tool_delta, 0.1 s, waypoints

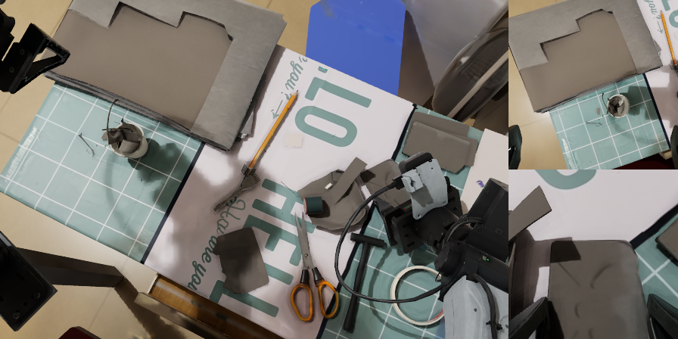R 220 812 155, -33 72 61, 88 0 47, 66. L -239 508 276, 34 87 34, 72 -1 -70, 98. Camera 826, 0 97 23, 100 0 0

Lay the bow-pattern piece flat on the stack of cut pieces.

R516506472499497502494
